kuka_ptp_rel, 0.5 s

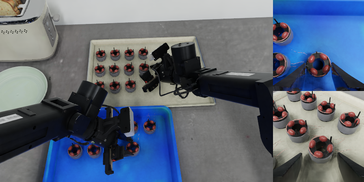R joints 17 138 94 8 -19 -14, 574 -57 16, 62 55 -57, 66 -75 -1, 50. L joints -31 112 69 -26 32 55, 312 17 29, -2 -61 -79, -100 1 2, 35. Camera 74 14 604, 58 -4 -81, -7 -100 0

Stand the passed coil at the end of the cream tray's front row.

R: PTP_REL {A1 -2.32, A2 -8.33, A3 -4.95, A4 -8.39, A5 -12.97, A6 -10.99}
R: GRIP(50.1)
L: PTP_REL {A1 1.21, A2 -0.44, A3 10.98, A4 -12.22, A5 0.44, A6 1.39}
L: GRIP(19.6)
